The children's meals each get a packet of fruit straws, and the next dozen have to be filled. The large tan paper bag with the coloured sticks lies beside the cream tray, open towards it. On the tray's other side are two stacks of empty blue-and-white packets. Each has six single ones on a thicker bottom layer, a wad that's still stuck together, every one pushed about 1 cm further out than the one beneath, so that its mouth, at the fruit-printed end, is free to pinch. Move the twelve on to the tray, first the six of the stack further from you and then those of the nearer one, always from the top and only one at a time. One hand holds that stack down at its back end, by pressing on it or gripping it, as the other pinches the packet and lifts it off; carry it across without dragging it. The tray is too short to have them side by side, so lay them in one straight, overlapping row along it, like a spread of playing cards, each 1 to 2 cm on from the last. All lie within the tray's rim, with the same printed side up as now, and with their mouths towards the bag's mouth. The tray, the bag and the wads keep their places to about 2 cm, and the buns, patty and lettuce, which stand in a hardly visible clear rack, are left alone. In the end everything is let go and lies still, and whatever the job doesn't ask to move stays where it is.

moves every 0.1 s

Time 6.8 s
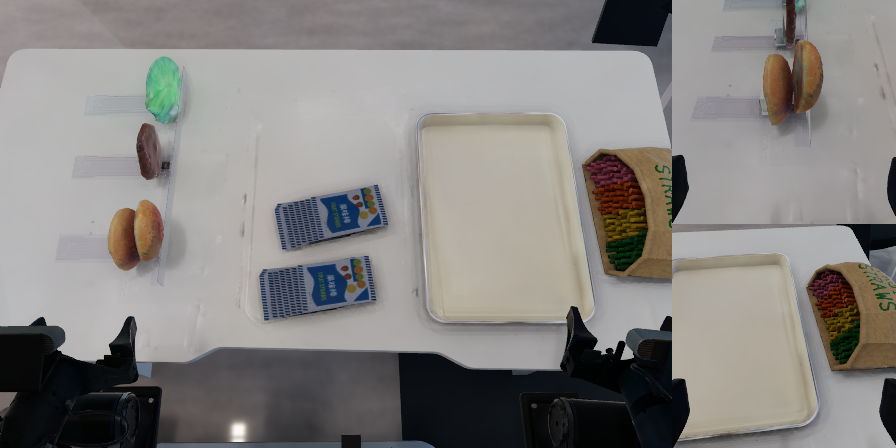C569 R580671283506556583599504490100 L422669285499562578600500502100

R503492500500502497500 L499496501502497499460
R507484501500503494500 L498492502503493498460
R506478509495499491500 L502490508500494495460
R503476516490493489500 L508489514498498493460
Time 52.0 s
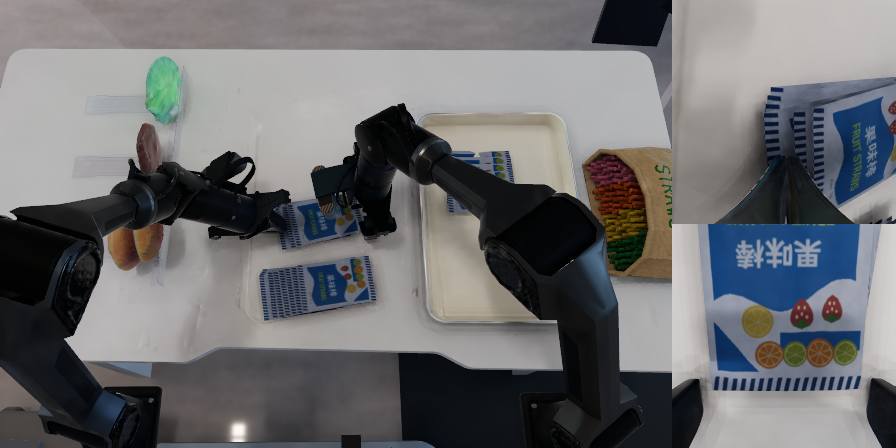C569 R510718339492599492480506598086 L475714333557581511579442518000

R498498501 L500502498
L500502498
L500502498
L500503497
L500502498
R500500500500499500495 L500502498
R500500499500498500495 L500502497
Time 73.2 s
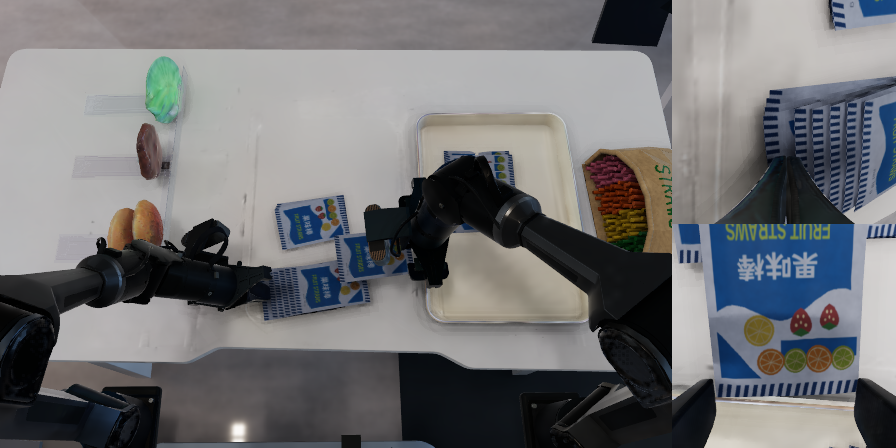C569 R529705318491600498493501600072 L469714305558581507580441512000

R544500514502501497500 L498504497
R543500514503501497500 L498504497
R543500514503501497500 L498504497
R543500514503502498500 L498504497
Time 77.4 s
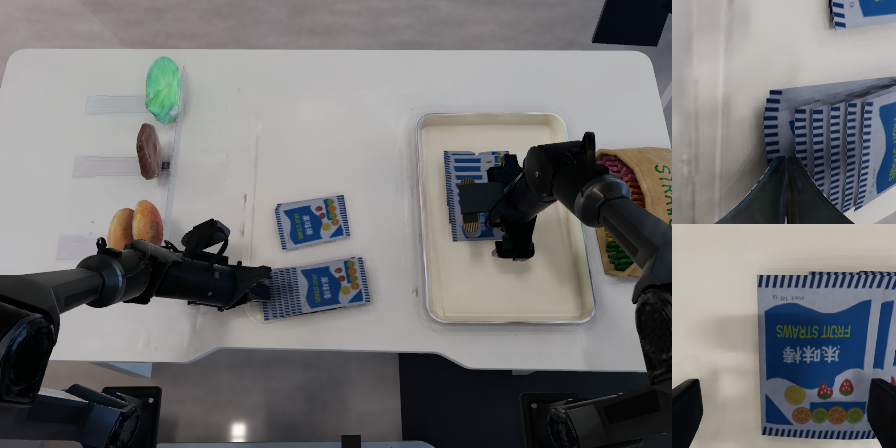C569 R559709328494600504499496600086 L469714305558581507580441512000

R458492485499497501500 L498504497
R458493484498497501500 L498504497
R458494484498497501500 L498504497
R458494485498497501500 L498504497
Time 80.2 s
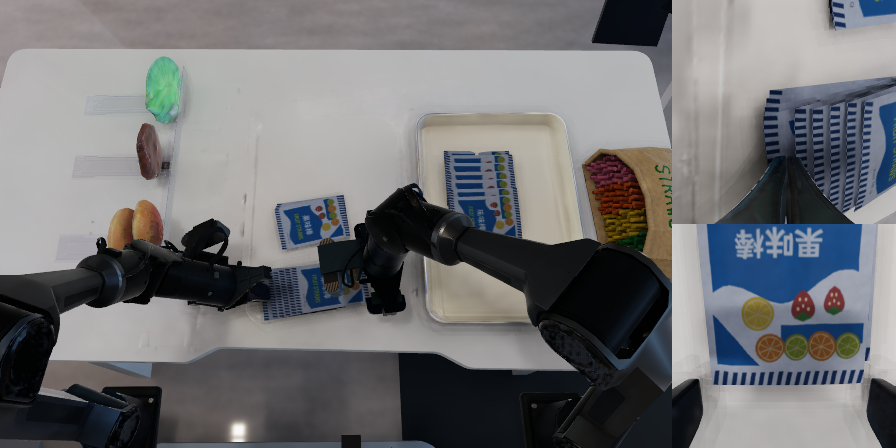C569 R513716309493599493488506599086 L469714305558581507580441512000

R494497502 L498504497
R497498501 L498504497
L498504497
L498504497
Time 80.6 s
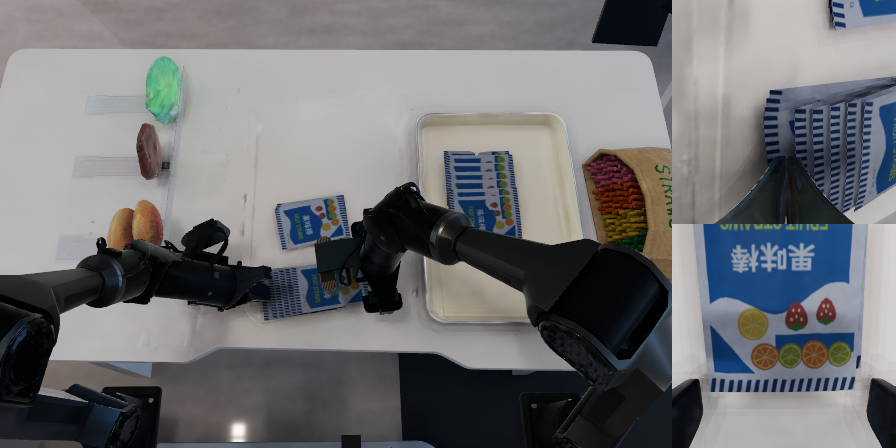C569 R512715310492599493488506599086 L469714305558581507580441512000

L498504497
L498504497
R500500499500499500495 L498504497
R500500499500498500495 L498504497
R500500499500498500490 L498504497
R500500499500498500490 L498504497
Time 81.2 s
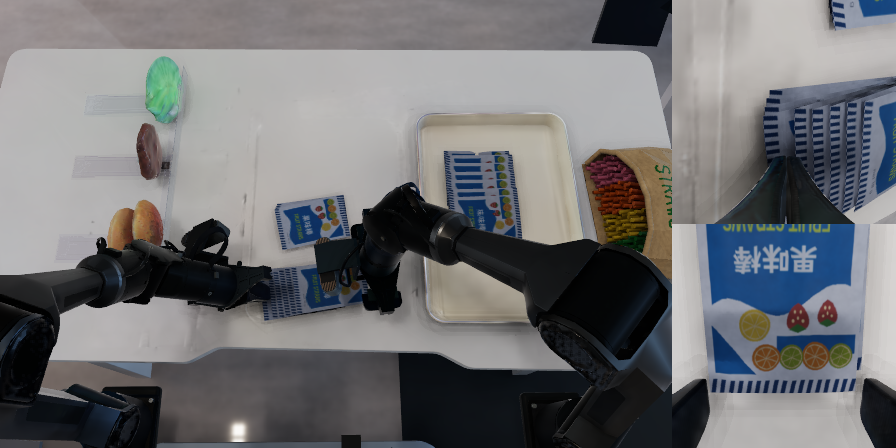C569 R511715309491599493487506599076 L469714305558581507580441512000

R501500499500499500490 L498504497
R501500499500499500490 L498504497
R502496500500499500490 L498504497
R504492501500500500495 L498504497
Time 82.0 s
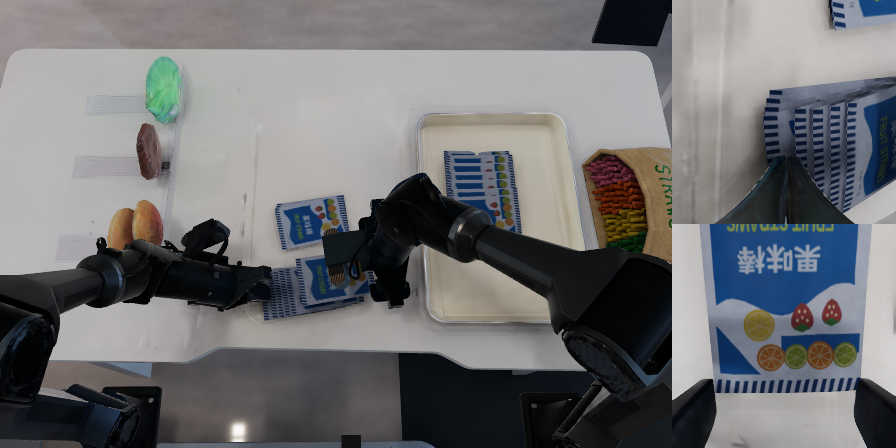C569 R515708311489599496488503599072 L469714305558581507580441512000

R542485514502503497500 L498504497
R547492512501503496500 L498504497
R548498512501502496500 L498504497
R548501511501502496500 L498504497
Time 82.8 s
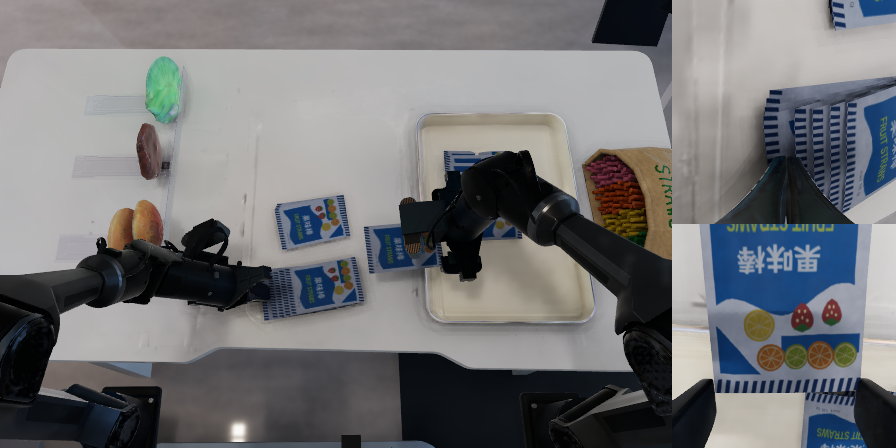C569 R541704320492600500495499600072 L469714305558581507580441512000

R546502513503502497500 L498504497
R545502513503502497500 L498504497
R545501513503502497500 L498504497
R545501513502503498500 L498504497
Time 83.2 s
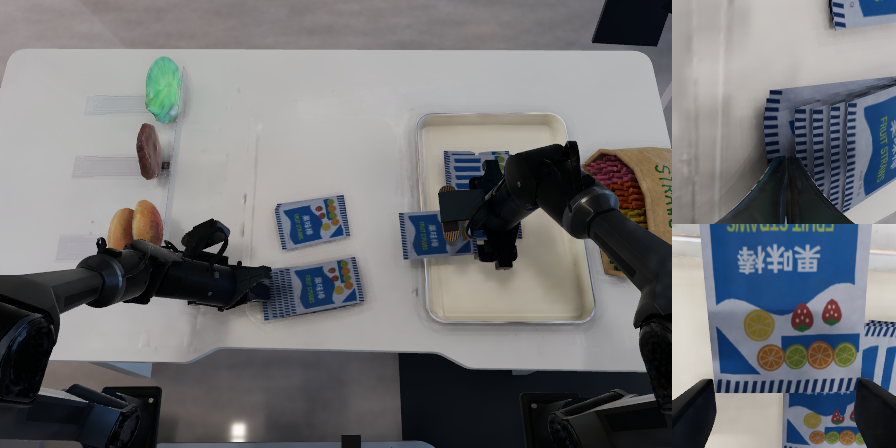C569 R554704325493600504498496600072 L469714305558581507580441512000

R544502512502502498500 L498504497
R542503511502502498500 L498504497
R537509510502502498500 L498504497
R531513508502502498500 L498504497
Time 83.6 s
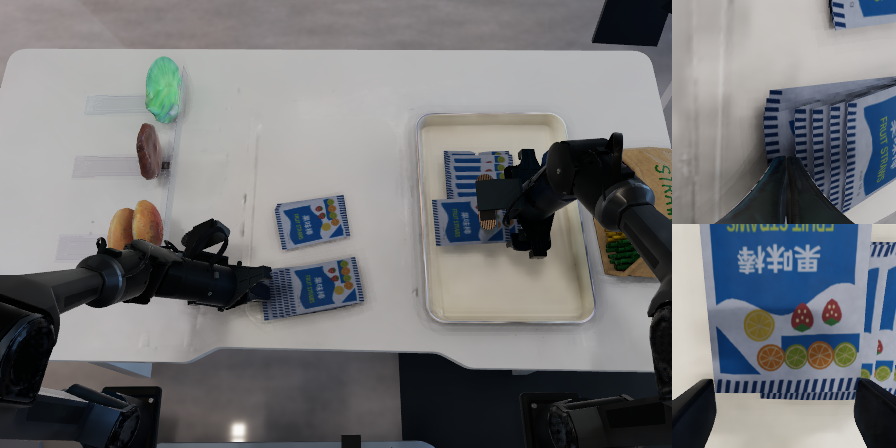C569 R566705329494600507500493600072 L469714305558581507580441512000

R525515505 L498504497
R518517501 L498504497
R514517500 L498504497
R510517498 L498504497
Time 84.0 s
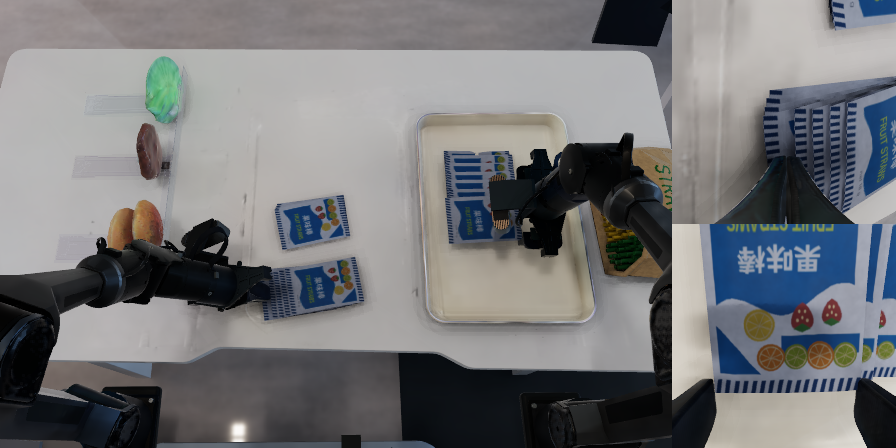C569 R571709331495600509500491600072 L469714305558581507580441512000

R508515498 L498504497
R506514497 L498504497
R506513497 L498504497
R505513496 L498504497
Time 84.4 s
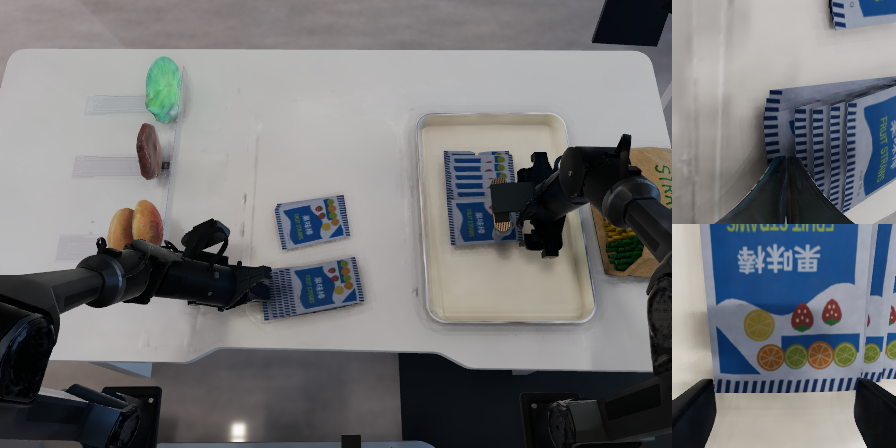C569 R572711332495599509500491600072 L469714305558581507580441512000

R505514496 L498504497
R504511496 L498504497
R504508495 L498504497
R503505495 L498504497
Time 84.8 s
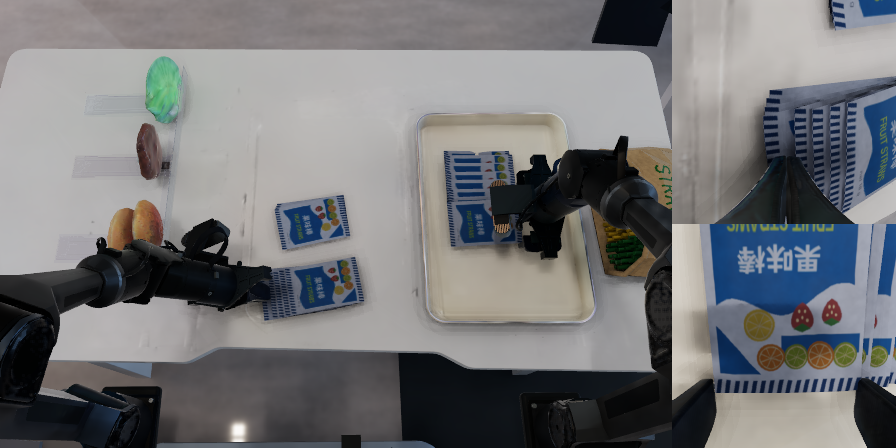C569 R573713332495599509500491600072 L469714305558581507580441512000

R503505495 L498504497
R503505495 L498504497
R503505495 L498504497
R503504496 L498504497
R502502498 L498504497
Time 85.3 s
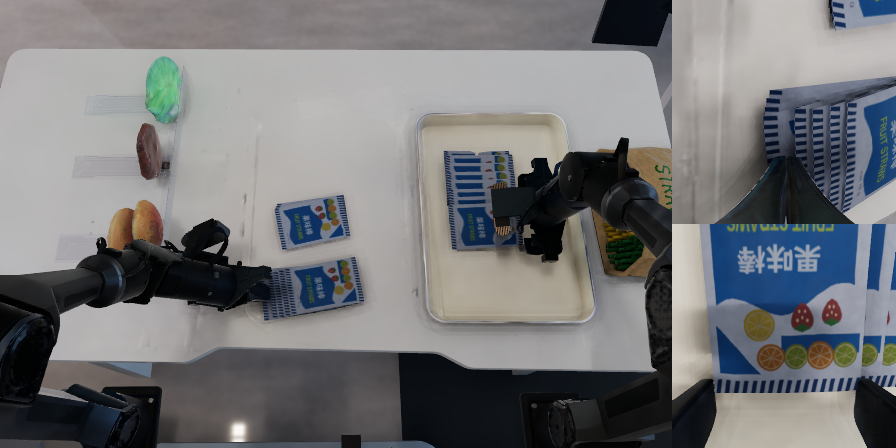C569 R574714331495600508501492600072 L469714305558581507580441512000

L498504497
L498504497
L498504497
L498504497
L498504497
R497496499500501500515 L498504497
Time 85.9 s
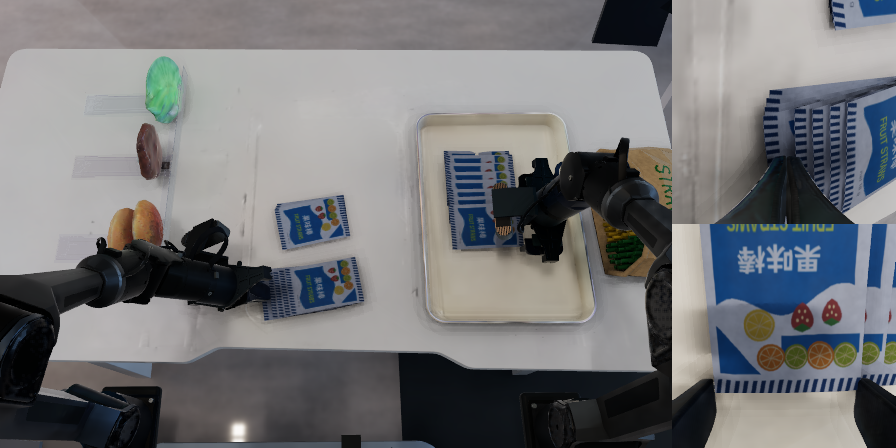C569 R574715331495600507501493600072 L469714305558581507580441512000

R495491498500501500515 L498504497
R485484494499500500510 L498504497
R476478492499498500500 L498504497
R468479489498497500500 L498504497
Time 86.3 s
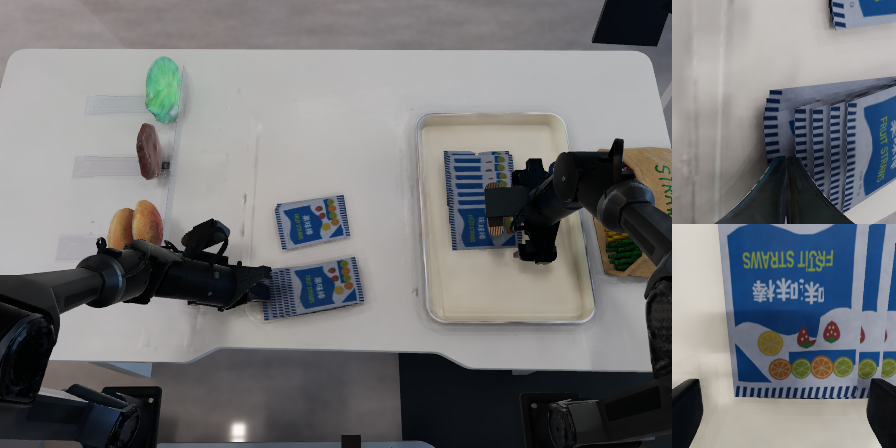C569 R570712329495600507502493600086 L469714305558581507580441512000

R466481489498497500500 L498504497
R465485489499497500500 L498504497
R464488489499497500500 L498504497
R463491489499497500500 L498504497
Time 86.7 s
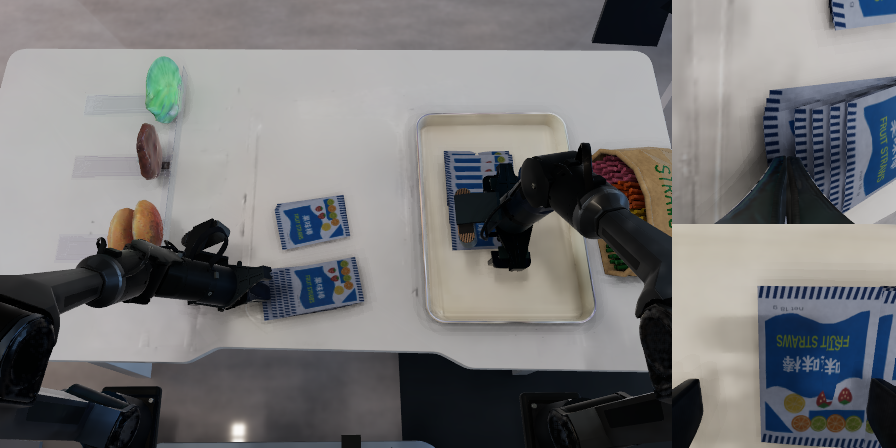C569 R559709325493600504499496600086 L469714305558581507580441512000

R463492489499497500500 L498504497
R463493489499497500500 L498504497
R463494489499497500500 L498504497
R462495489498497500500 L498504497
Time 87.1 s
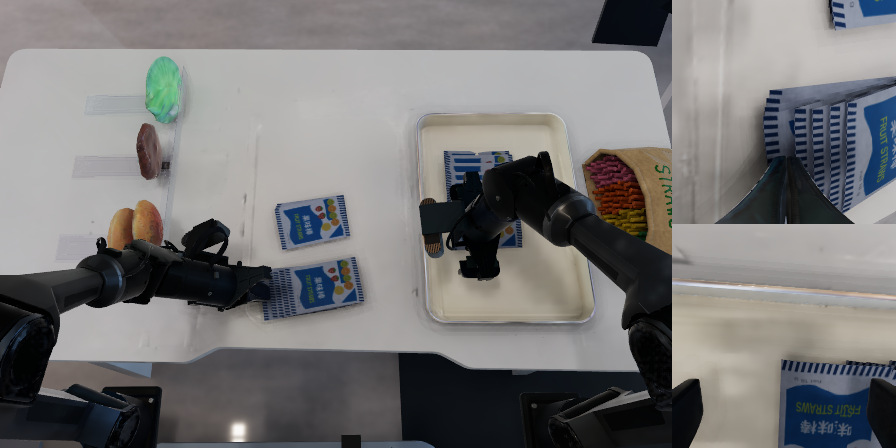C569 R545708321492600501495498600086 L469714305558581507580441512000

R462496489498497500500 L498504497
R462496488498497500500 L498504497
R462496487498497500500 L498504497
R462496487498497500500 L498504497
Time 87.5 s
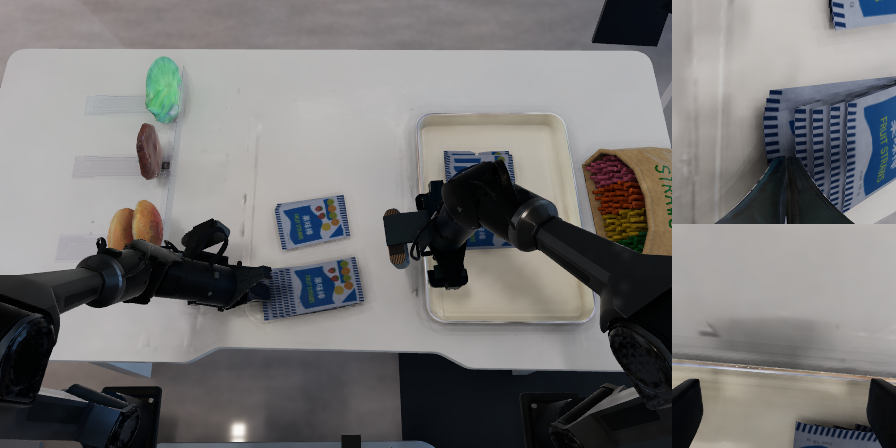C569 R534708318492600499491500600086 L469714305558581507580441512000

R461497487498497501500 L498504497
R461499487497497501500 L498504497
R461500487497498501500 L498504497
R464504487497498501500 L498504497
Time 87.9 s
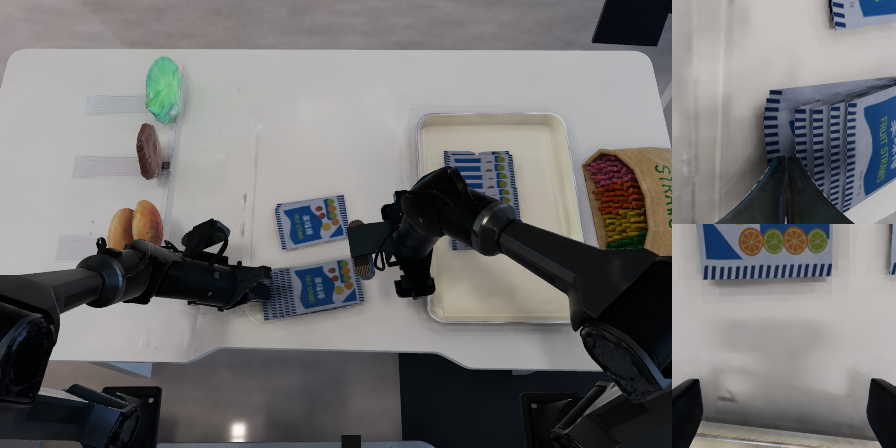C569 R522709314492600496488503599086 L469714305558581507580441512000

R469505489 L498504497
R474505491499498501500 L498504497
R478505494 L498504497
R482505496 L498504497
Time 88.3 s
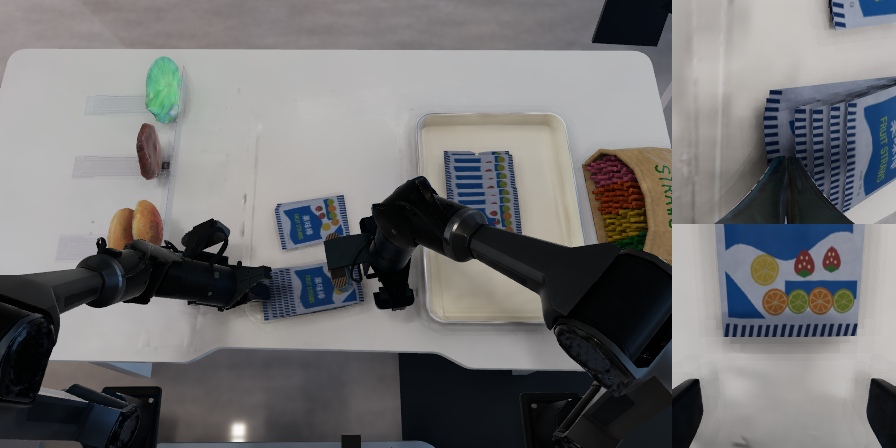C569 R515712310493599493485506599086 L469714305558581507580441512000

R484504498 L498504497
R485503500 L498504497
R486502500 L498504497
R487502501 L498504497
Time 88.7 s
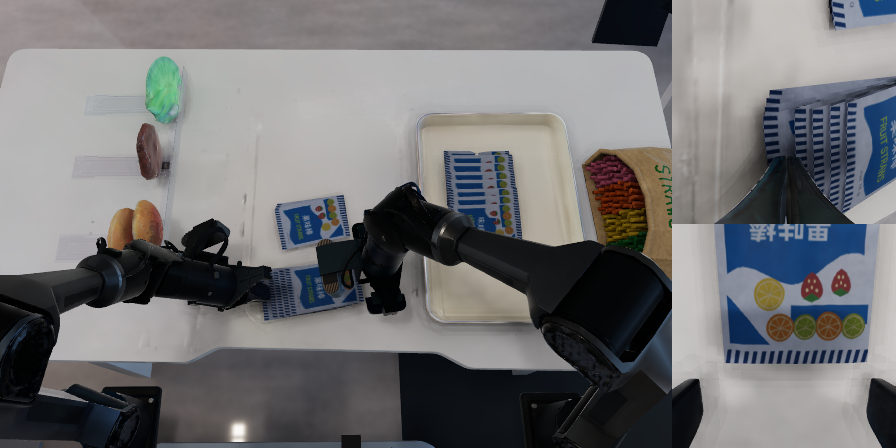C569 R512715309493599493485506599086 L469714305558581507580441512000

R488503501 L498504497
R488503501 L498504497
R489500501 L498504497
R491498501 L498504497
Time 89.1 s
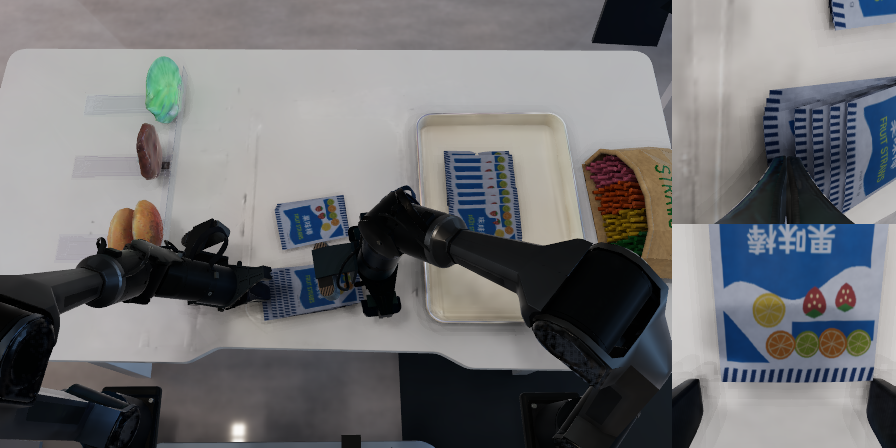C569 R511717309493600493485506599086 L469714305558581507580441512000

R492496502 L498504497
R493496502 L498504497
R493496502 L498504497
R493496502 L498504497
R494497501 L498504497
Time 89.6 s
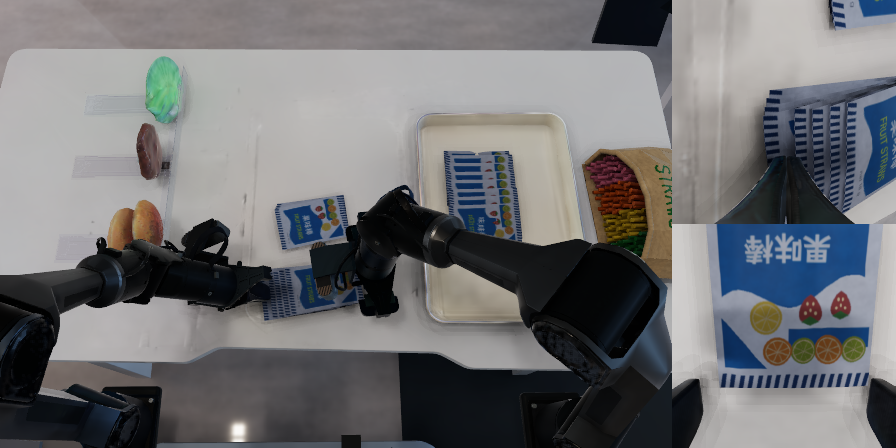C569 R510716309492599494485505599086 L469714305558581507580441512000

R496498501 L498504497
R498499500 L498504497
L498504497
L498504497
L498504497
L498504497
R500499502499499500495 L498504497
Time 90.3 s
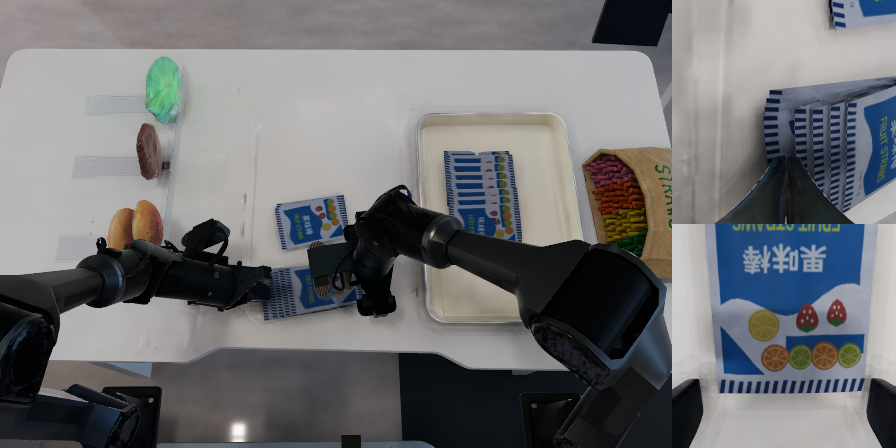C569 R509716309492599494485505599085 L469714305558581507580441512000

R499499504499498500495 L498504497
R500500503499498499490 L498504497
R503501501499498499490 L498504497
R504502499499499499490 L498504497
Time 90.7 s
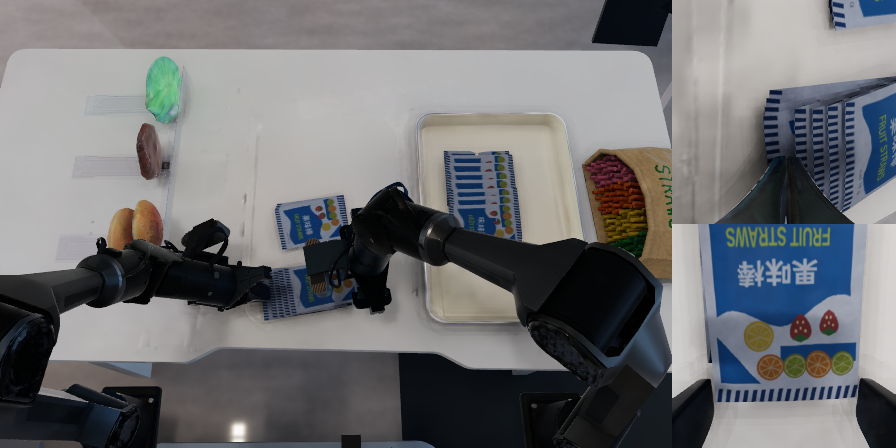C569 R507716310490599495484504599073 L469714305558581507580441512000

R504502499499499498490 L498504497
R506497499499500498490 L498504497
R508493499499500498495 L498504497
R514484502500501498495 L498504497
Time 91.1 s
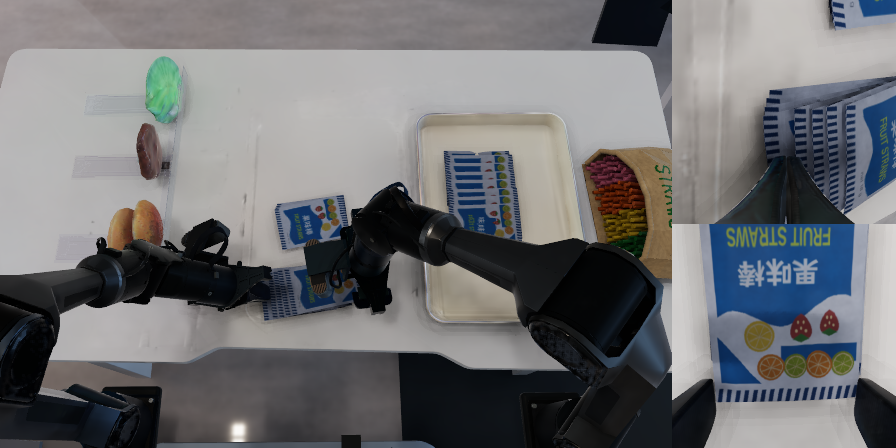C569 R508715310491599494484504599072 L469714305558581507580441512000

R520475505501502498495 L498504497
R530473509502502499505 L498504497
R538475510502502498500 L498504497
R544484511502502497500 L498504497
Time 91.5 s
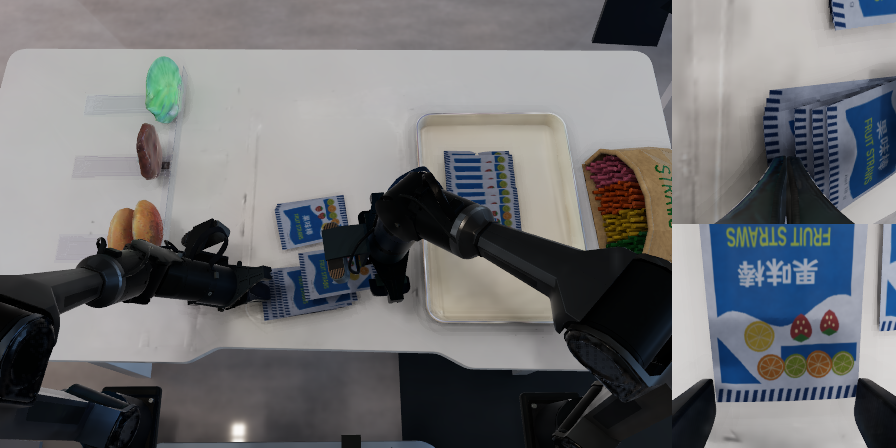C569 R515706313489599497488502599072 L469714305558581507580441512000

R548491509501502496500 L498504497
R550497509502502496500 L498504497
R550499509502502496500 L498504497
R549501509502502497500 L498504497
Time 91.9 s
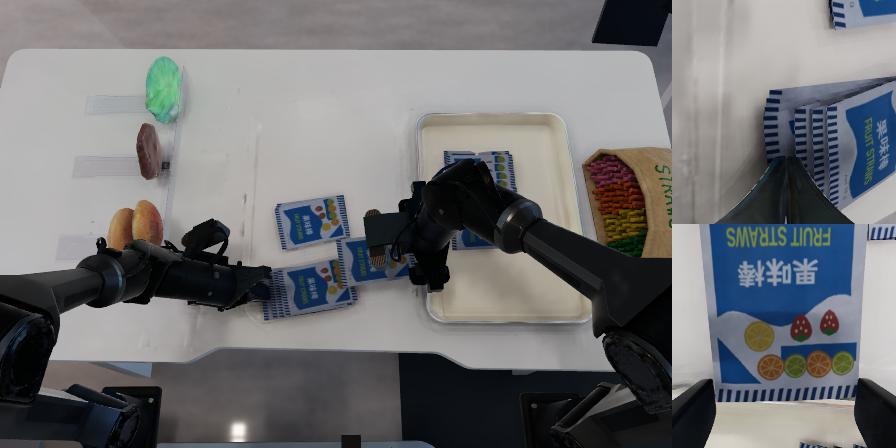C569 R529704316491600498492501600072 L469714305558581507580441512000

R548501510502502497500 L498504497
R547501510503502498500 L498504497
R546500511503501498500 L498504497
R546500512504501498500 L498504497
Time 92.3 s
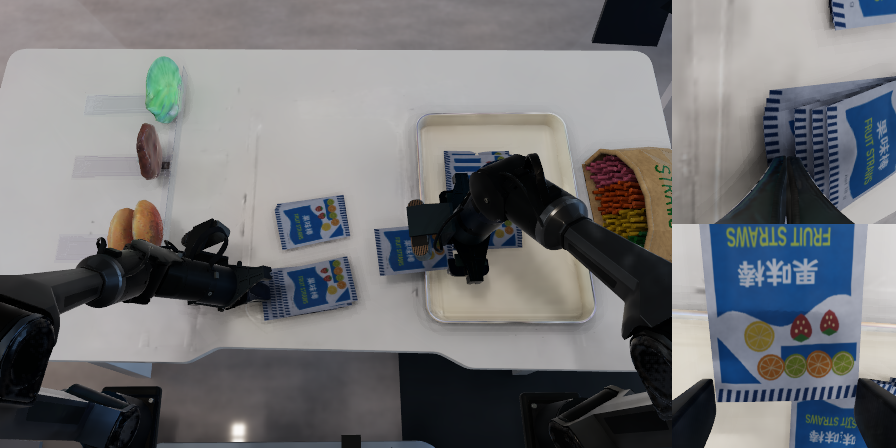C569 R543704319492600500496499600072 L469714305558581507580441512000

R546501511503501498500 L498504497
R547501511503502497500 L498504497
R546501510503502497500 L498504497
R545502510503502498500 L498504497
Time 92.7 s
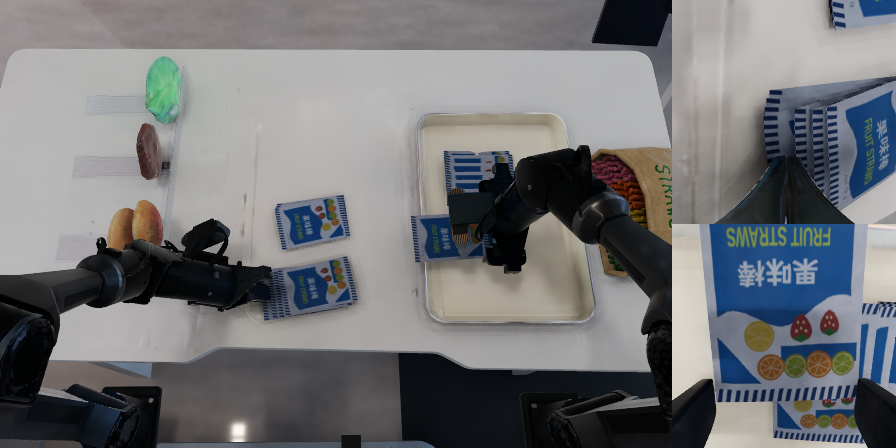C569 R557704323493600504500496600072 L469714305558581507580441512000

R543503509503501498500 L498504497
R538508507503501498500 L498504497
R531512505502501498500 L498504497
R524514503 L498504497
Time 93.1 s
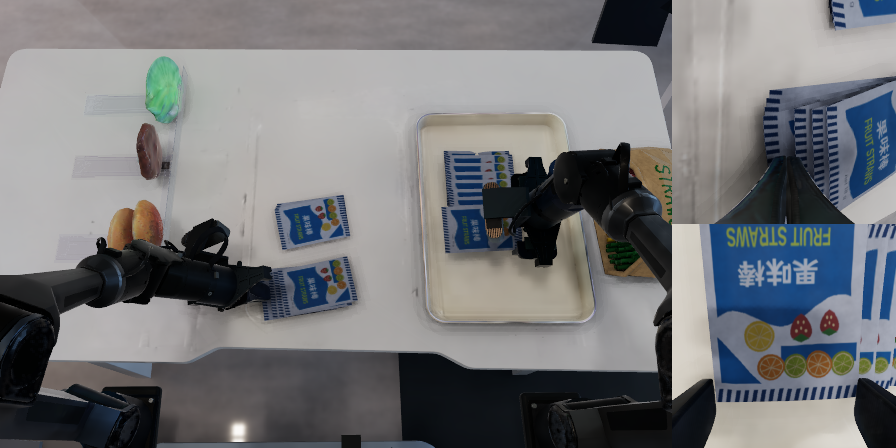C569 R568706326495600507502493600072 L469714305558581507580441512000

R518516501 L498504497
R513517499 L498504497
R509516498500500499500 L498504497
R507514497 L498504497
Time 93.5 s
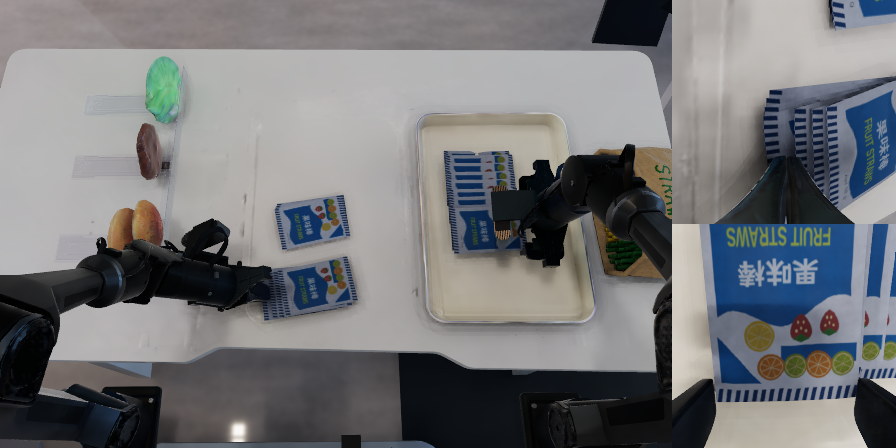C569 R572709327495600508501492600072 L469714305558581507580441512000

R505513497 L498504497
R505512497 L498504497
R505512497 L498504497
R504513496 L498504497
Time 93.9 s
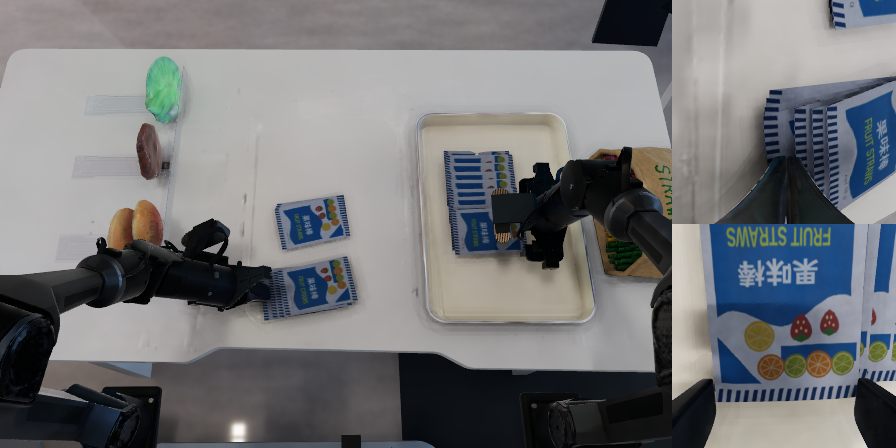C569 R573712328496600509501491600072 L469714305558581507580441512000

R503510496 L498504497
R503507496 L498504497
R503505496 L498504497
R502504495 L498504497
R502504495 L498504497
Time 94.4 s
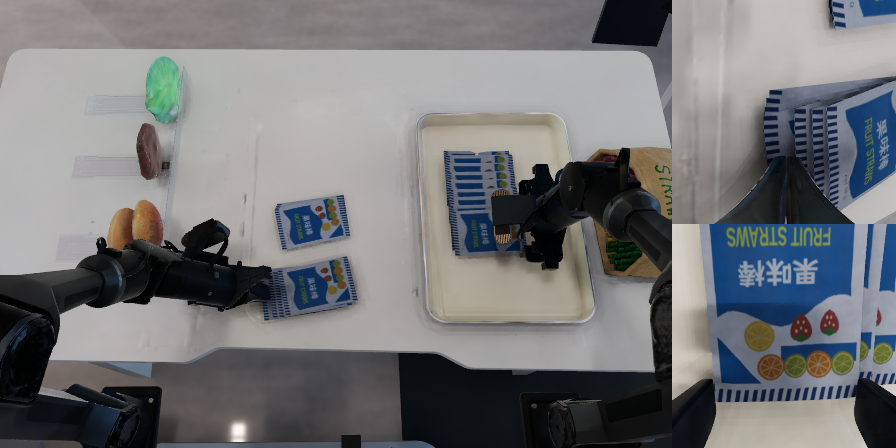C569 R573714328496600509501491600072 L469714305558581507580441512000

R502504495 L498504497
R502503496 L498504497
R501503497 L498504497
R501502498 L498504497
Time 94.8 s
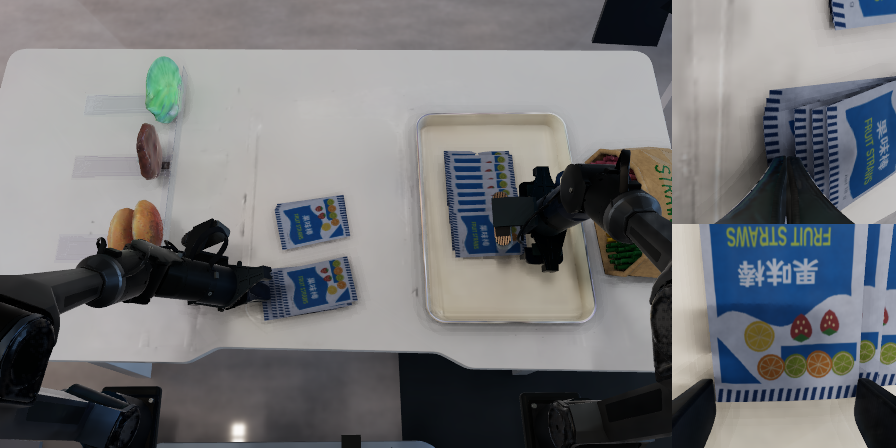C569 R573714327496600509502491600072 L469714305558581507580441512000

R501502498 L498504497
R501501498 L498504497
R501501498 L498504497
L498504497
L498504497
R498496499499500500515 L498504497
R495491498499500500515 L498504497
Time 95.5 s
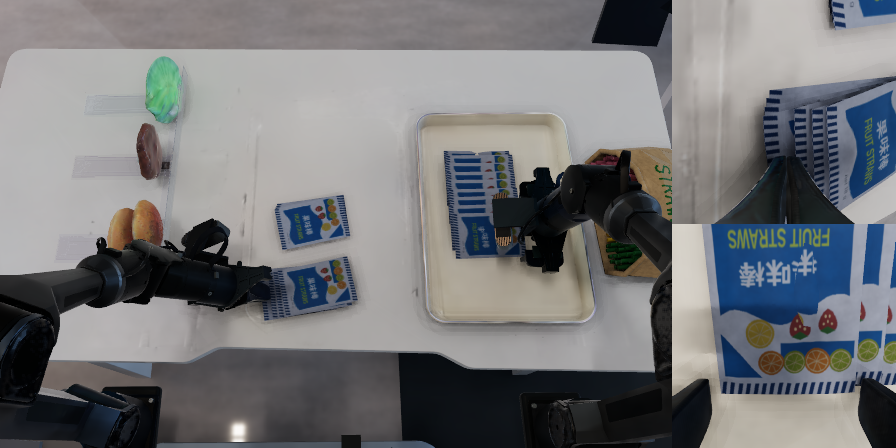C569 R573715327496600508502492600081 L469714305558581507580441512000

R485484496499499500509 L498504497
R475477495499498501500 L498504497
R467475496500497501500 L498504497
R463478496500497501500 L498504497
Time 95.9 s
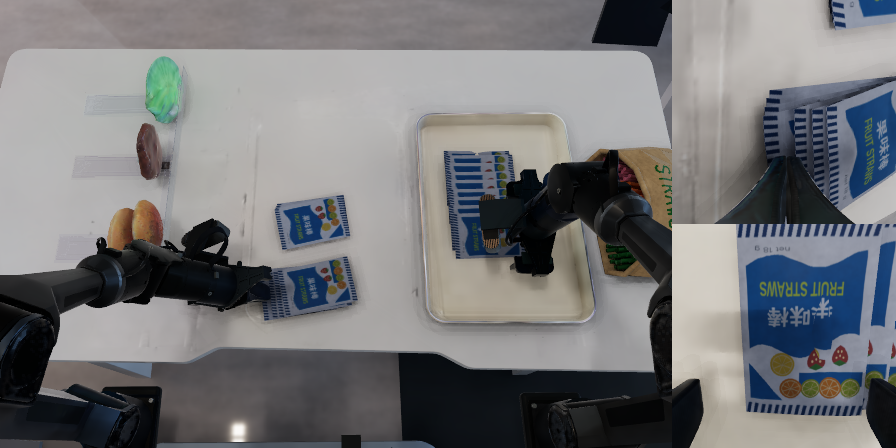C569 R568711324495600504500496600085 L469714305558581507580441512000

R461483495500497501500 L498504497
R460486494500497501500 L498504497
R459488494501497501500 L498504497
R459489495501497501500 L498504497
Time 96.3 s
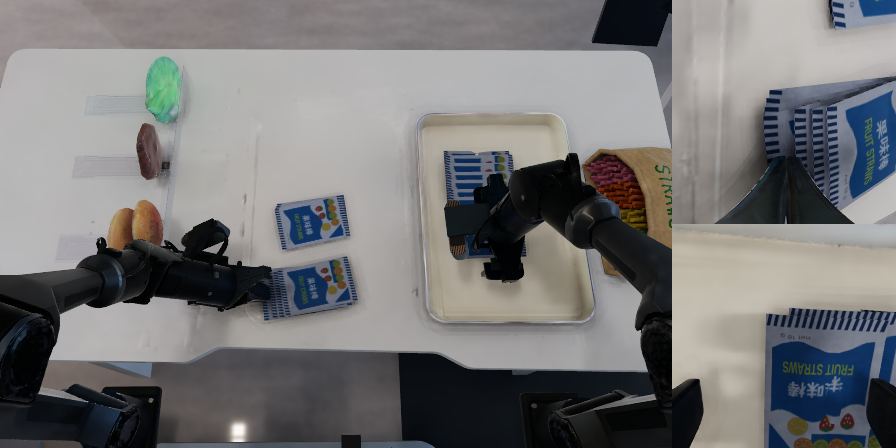C569 R555709321494600501496499600085 L469714305558581507580441512000

R459491495501497501500 L498504497
R458492494500497501500 L498504497
R458494493499497501500 L498504497
R458494493 L498504497
